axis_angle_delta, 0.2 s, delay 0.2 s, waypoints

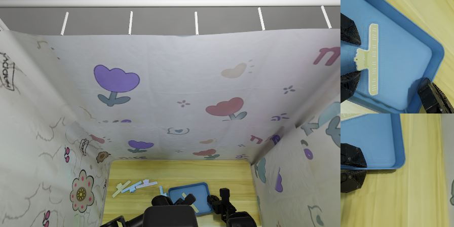R 275 -257 23, 51 28 -82, 17 -96 -22, 2. L 224 -105 19, 27 -32 -91, -77 -64 0, 50. Camera 76 -12 1446, 50 1 -87, 0 -100 -1

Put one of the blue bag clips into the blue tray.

right position: 0.1 0.0 0.0; rotation: 0.33 -0.52 0.79 0.2; gripper: 0.0
left position: -1.1 3.9 5.3; rotation: -0.01 0.00 1.00 11.1; gripper: 5.1
